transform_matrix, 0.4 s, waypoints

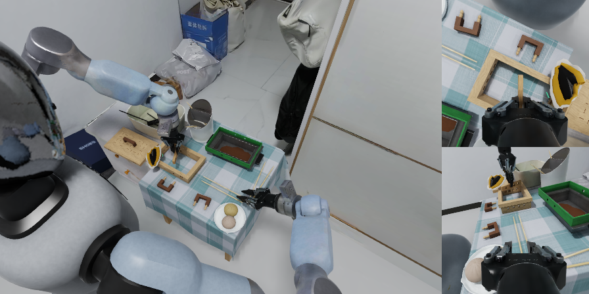R 451 -184 64, 4 85 -53, 98 -14 -16, 31. L 475 144 80, 0 0 -100, -42 91 0, 10. Camera -26 -387 1001, 53 33 -78, 52 -86 0
right matrix: 0.209 0.977 0.039 0.451 0.511 -0.144 0.847 -0.184 0.833 -0.157 -0.530 0.064; gripper: 0.031
left matrix: -0.909 -0.416 -0.002 0.475 -0.416 0.909 0.001 0.144 0.001 0.002 -1.000 0.080; gripper: 0.010

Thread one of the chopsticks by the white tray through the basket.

right matrix: 0.003 1.000 0.009 0.472 0.645 -0.009 0.764 -0.197 0.764 0.004 -0.645 0.051; gripper: 0.032
left matrix: -0.909 -0.417 -0.002 0.475 -0.417 0.909 0.001 0.145 0.002 0.002 -1.000 0.080; gripper: 0.000
